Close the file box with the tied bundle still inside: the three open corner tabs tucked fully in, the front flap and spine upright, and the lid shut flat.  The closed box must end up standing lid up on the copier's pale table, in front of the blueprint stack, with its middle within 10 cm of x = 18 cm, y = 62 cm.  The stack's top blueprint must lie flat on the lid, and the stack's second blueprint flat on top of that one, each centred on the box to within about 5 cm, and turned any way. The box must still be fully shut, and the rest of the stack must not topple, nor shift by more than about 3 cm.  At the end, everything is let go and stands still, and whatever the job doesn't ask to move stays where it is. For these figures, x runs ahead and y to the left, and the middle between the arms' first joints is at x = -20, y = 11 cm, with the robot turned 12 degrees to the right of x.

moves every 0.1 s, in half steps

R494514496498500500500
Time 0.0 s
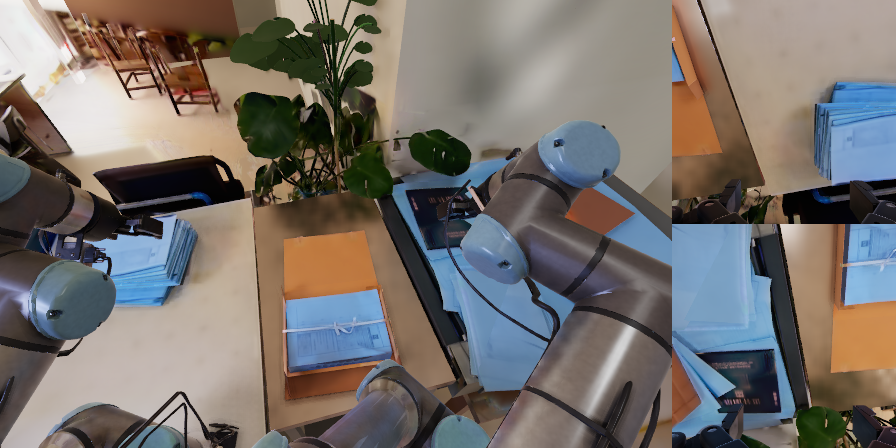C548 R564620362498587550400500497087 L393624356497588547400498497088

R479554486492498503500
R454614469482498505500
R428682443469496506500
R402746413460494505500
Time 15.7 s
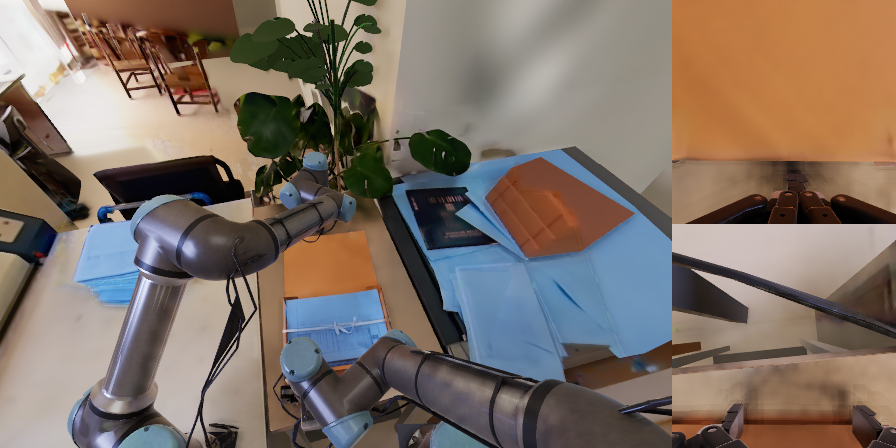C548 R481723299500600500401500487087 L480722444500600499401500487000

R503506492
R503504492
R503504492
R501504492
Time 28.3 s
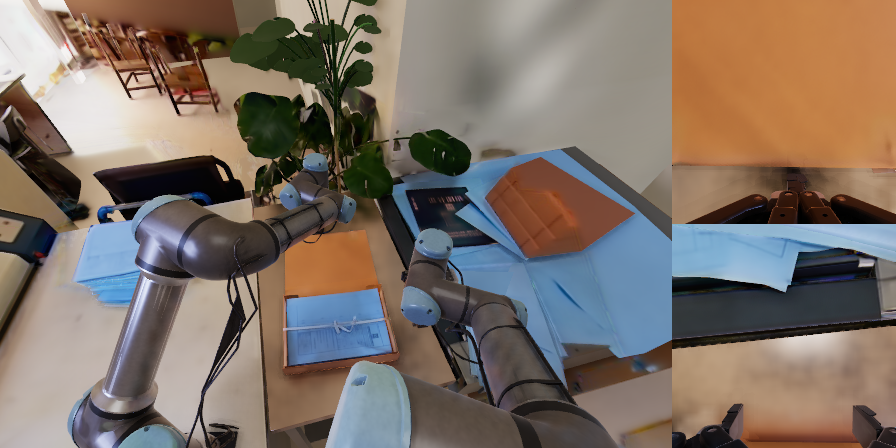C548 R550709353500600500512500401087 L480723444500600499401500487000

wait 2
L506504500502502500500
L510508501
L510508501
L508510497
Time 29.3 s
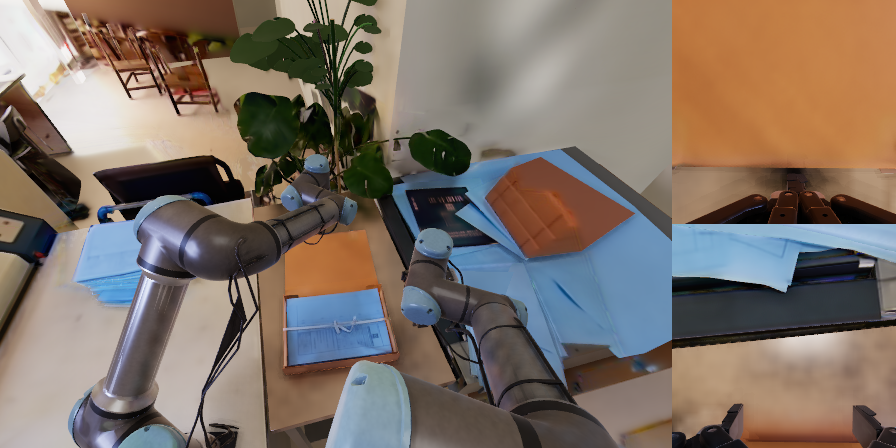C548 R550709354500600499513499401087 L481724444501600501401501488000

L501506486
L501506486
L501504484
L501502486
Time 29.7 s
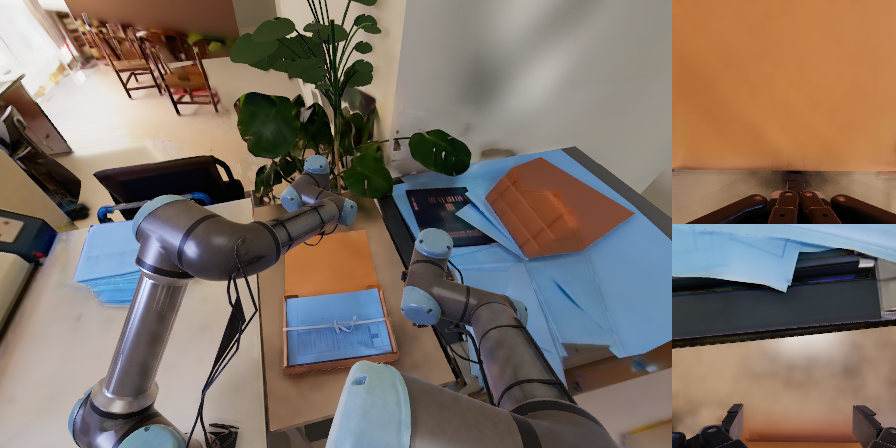C548 R550709354500600499513499401087 L481724444501600501401501488000

L501492488
L501482488
L501468488482502499500
L503454488468502496500
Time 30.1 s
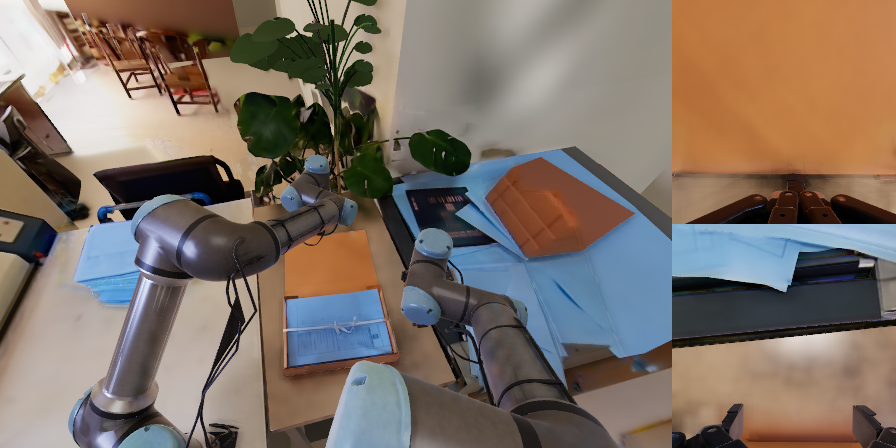C548 R550709354500600499513499401087 L481723442500600498401500488000

L503438484452502492500
L501434480442500492500
L502424470438500491500
L503416460436500491500
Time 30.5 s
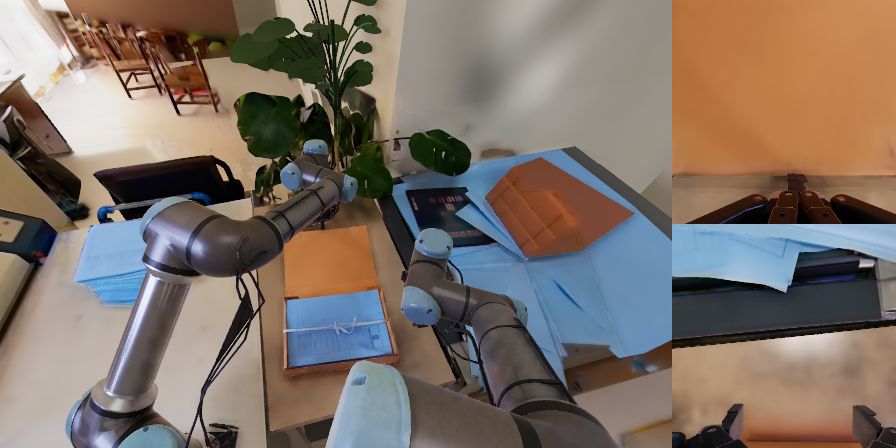C548 R550709354500600499513499401087 L482715440503597477401500488000

L504406444434500493500
L505400430434500493500
L507398410444500494500
L510400394454498495500
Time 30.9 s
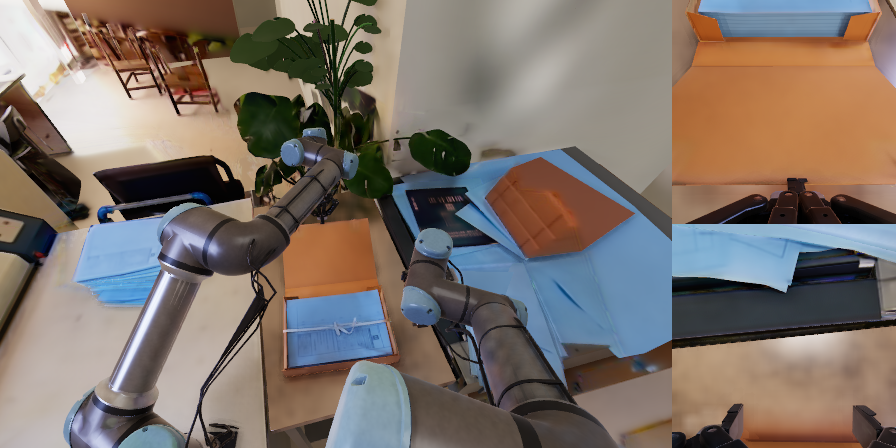C548 R550709354500600499513499401087 L483704432506588452401500489000

L509422408468498496500
L507444426480498497500
L508460446490500497500
L505476460
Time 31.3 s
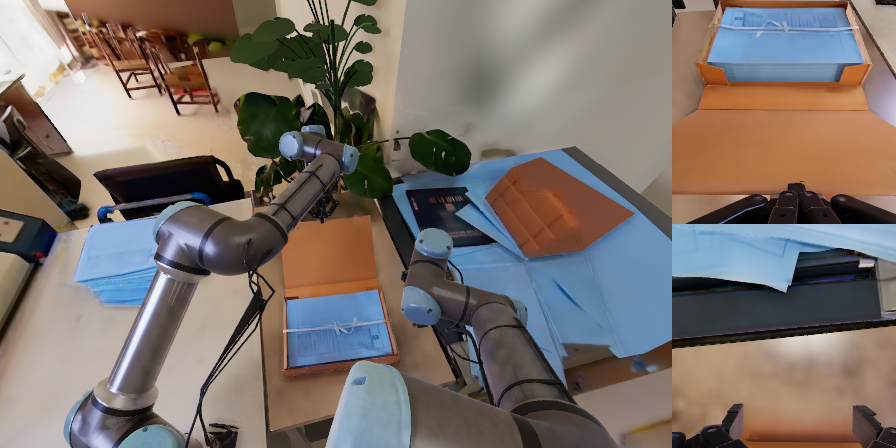C548 R550709354500600499513499401087 L483696423507582444401500488000

L504484468
L504488474
L504490476
L504492478
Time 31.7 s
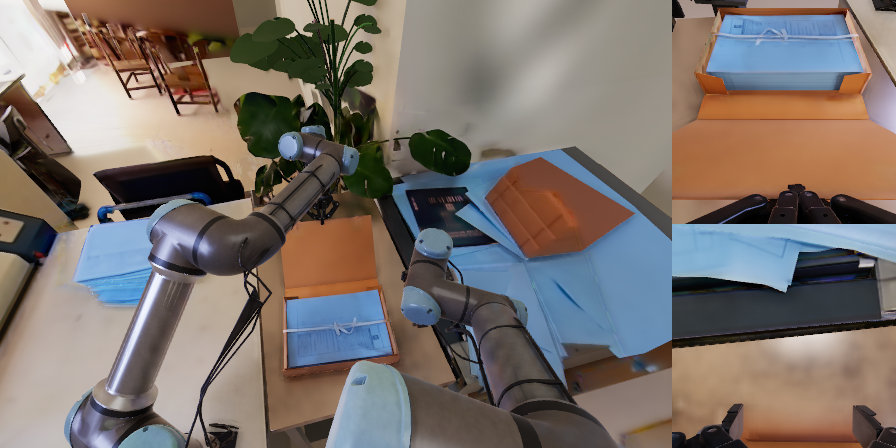C548 R550709354500600499513499401087 L484695420507582443401501488000

L503494480
L503494482
L503496484
L503494486
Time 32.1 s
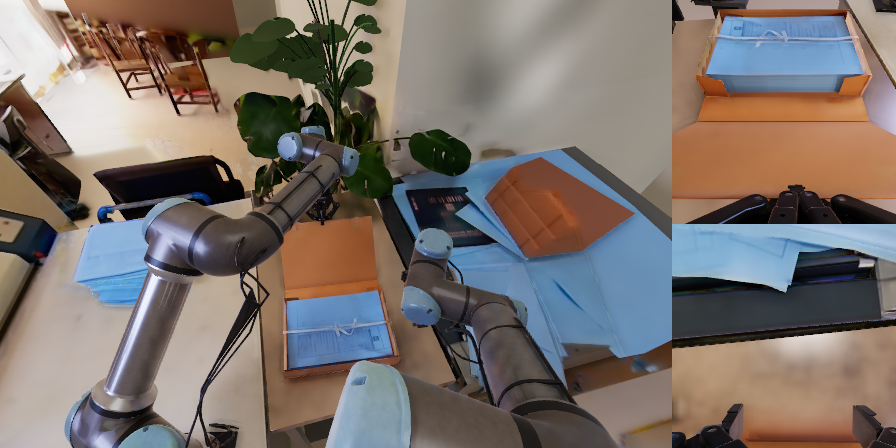C548 R550709354500600499513499401087 L484694418508582443401501488000

L503494488
L503494488
L503494488
L503494488
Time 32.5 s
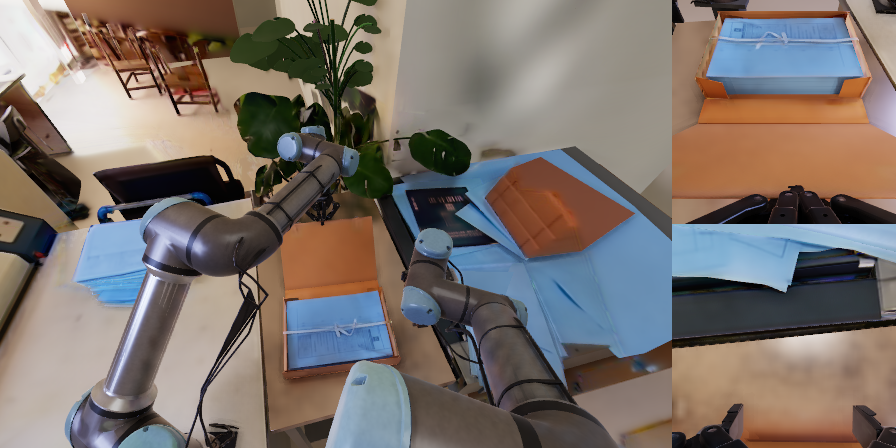C548 R550709354500600499513499401087 L484694417508582443401501488000

L503494488
L503494490
L503494490
L503494490
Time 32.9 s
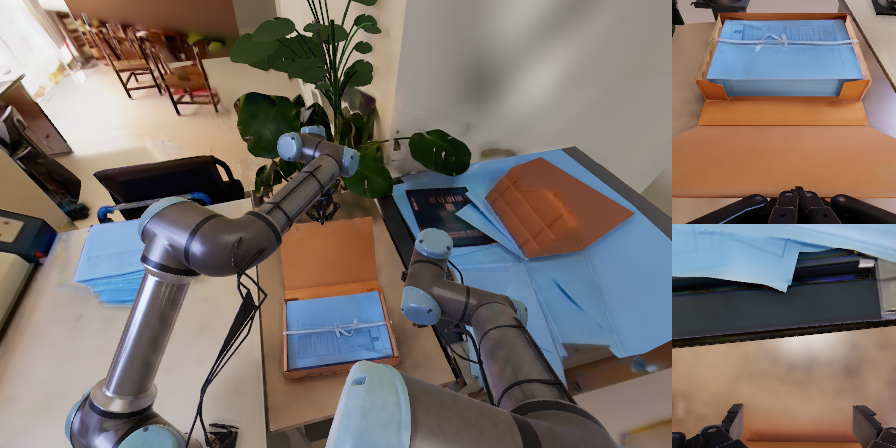C548 R550709354500600499513499401087 L484693416508582443401501488000

L503494490
L503494490
L503494490
L503496492
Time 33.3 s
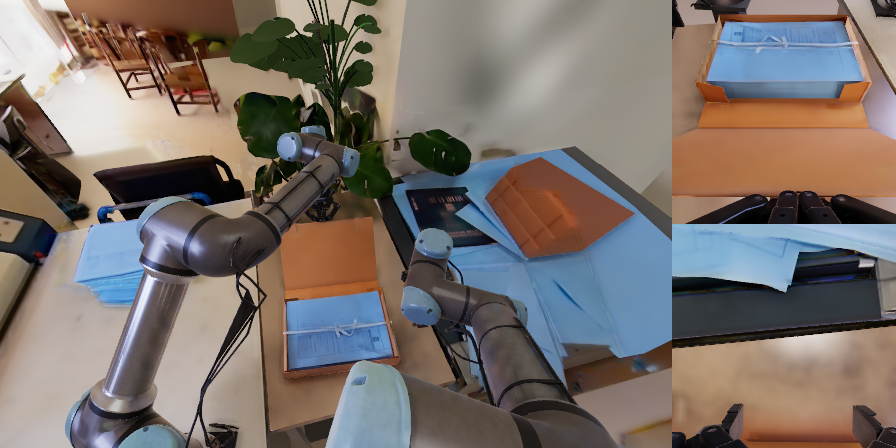C548 R550709354500600499513499401087 L484693415507582443401501488000

L502496494
L500496496
L502498496
L500500500
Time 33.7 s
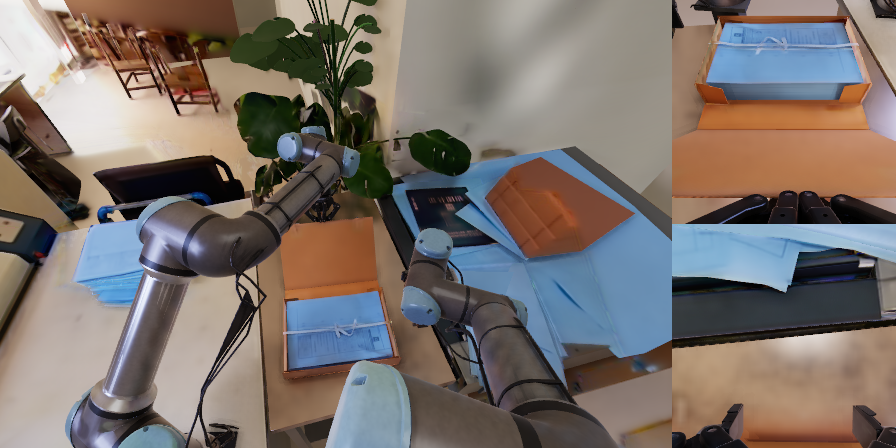C548 R550709354500600499513499401087 L484693415507582443401501488000

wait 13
L501496488
L502492476
L505488464
L507484456
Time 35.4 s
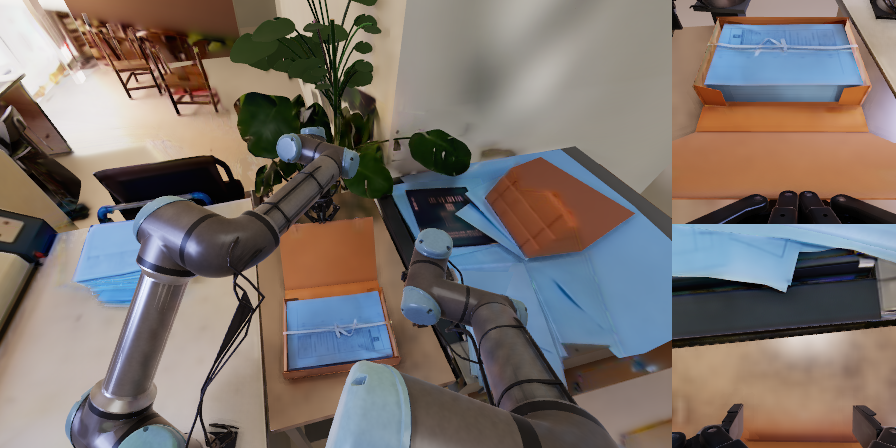C548 R550709353500600499513499401087 L484692413507582443401501488000

L510482453
L510482451
L510482451
L509484455
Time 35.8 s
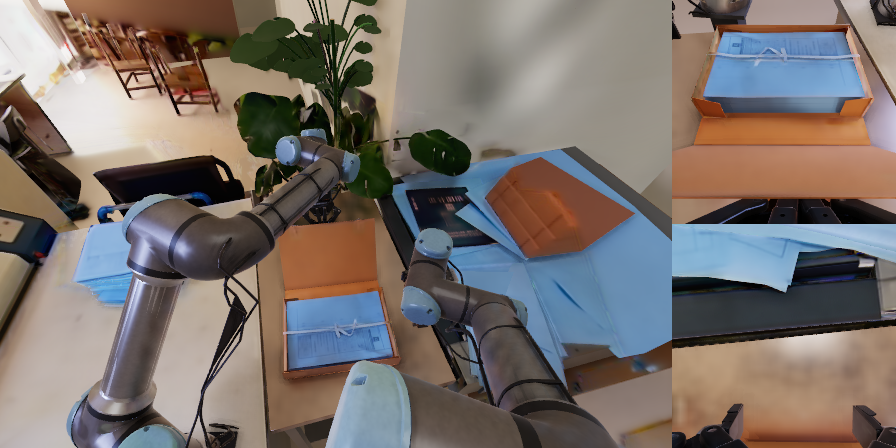C548 R550709353500600499513499401087 L485691408507582443401501488000

L508486452
L508488452
L508490450
L510492451
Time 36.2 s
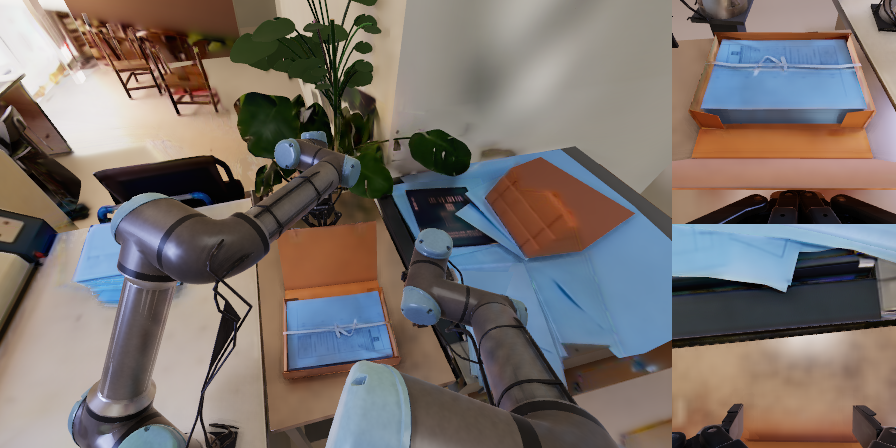C548 R550709353500600499513499401087 L486690402507582443401501488000

L510492449
L510492449500500502500
L508492448
L508492452
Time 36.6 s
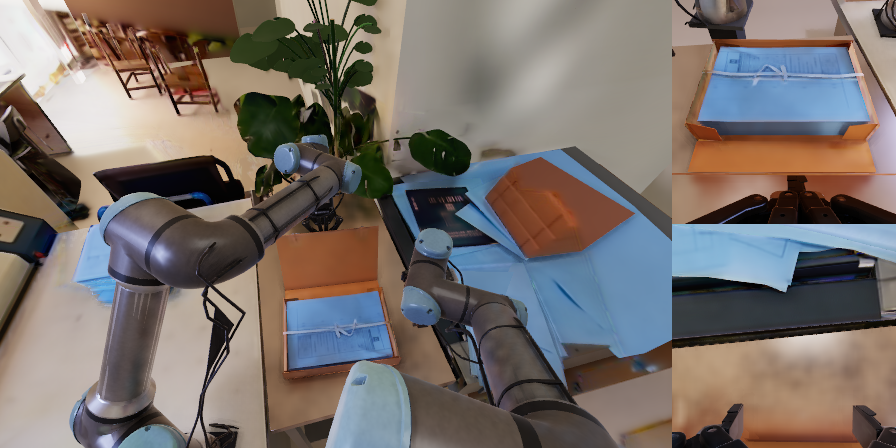C548 R550709353500600499513499401087 L486689396507582443401500488000

L508494452
L508494452
L508494450
L508494448
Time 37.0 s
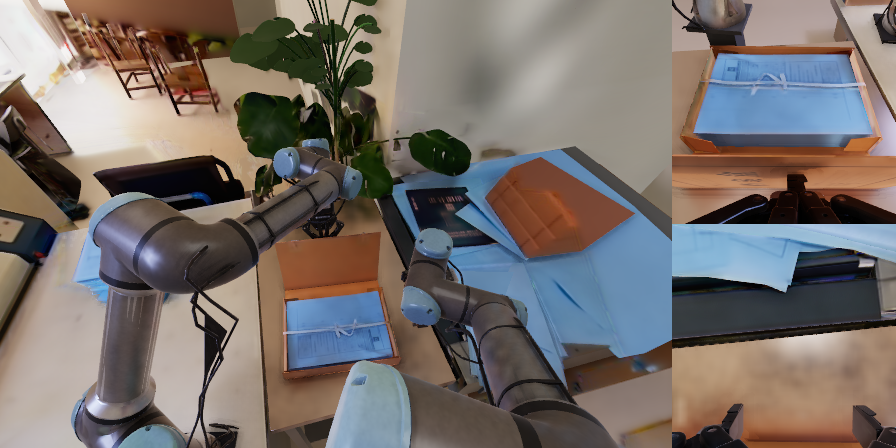C548 R550709353500600499513499401087 L487689391507582443401500488000

L510492449
L510492449
L510492449
L508494452
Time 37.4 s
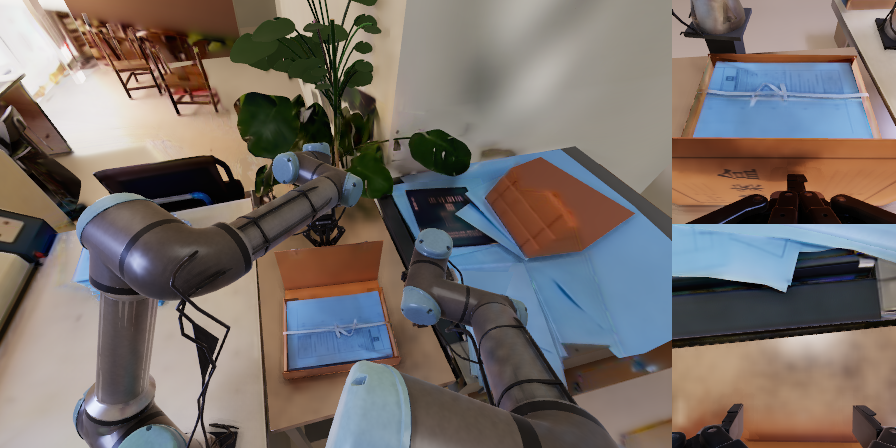C548 R550709353500600499513499401087 L488688386507582443401500488000

L508494450
L508496450
L508496450
L508496448
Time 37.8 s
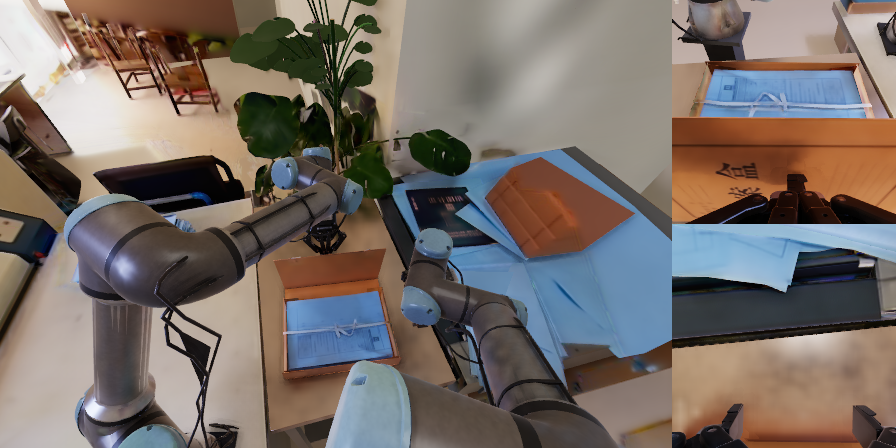C548 R550709353500600499513499401087 L488688379507582443401500488000

L508496448
L508496448
L508496448
L508498452
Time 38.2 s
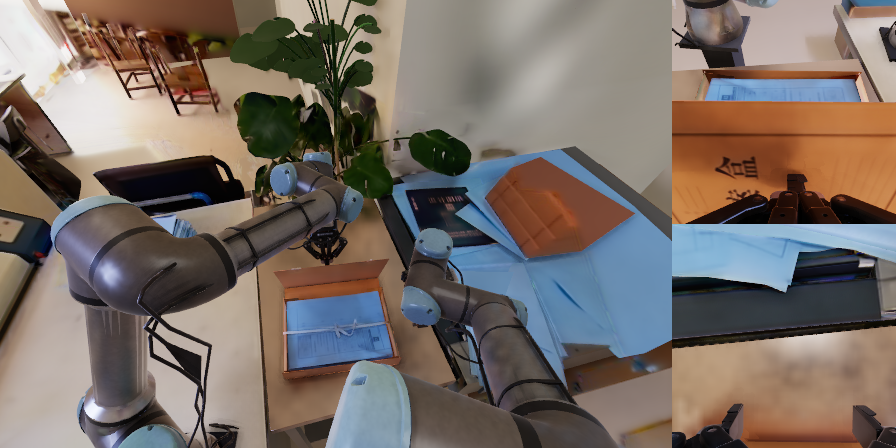C548 R550709353500600499513499401087 L489687374507582443401500488000

L508500452
L508504452
L508506450
L508508450
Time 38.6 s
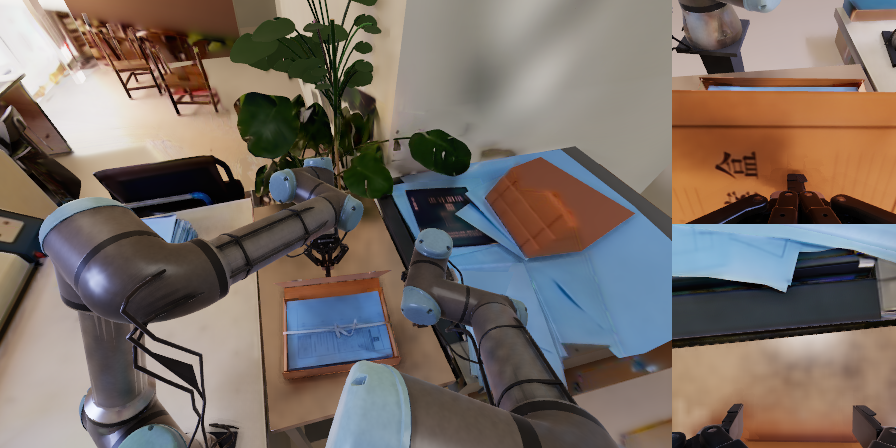C548 R550709353500600499513499401087 L490688368507582443401500488000

L508508448502500500500
L508508448
L508510448504500500500
L508508452
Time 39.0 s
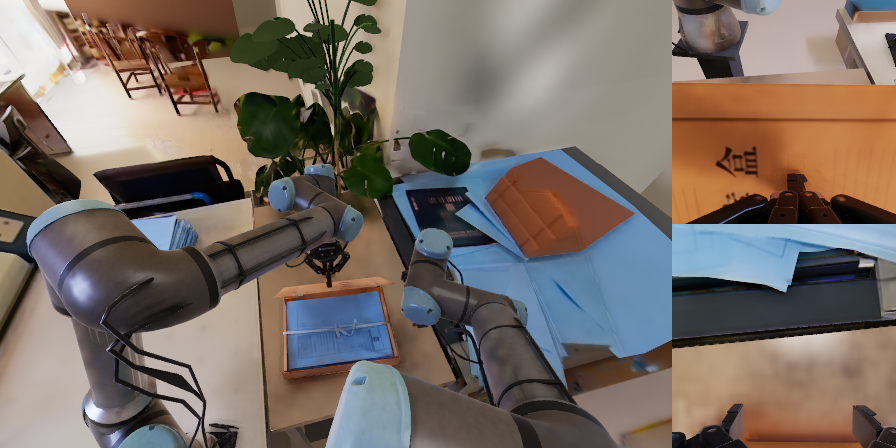C548 R550709353500600499513499401087 L491689362506582444401499488000

L505512454506500498500
L505516456506500498500
L505518456508500501500
L507520456508500501500
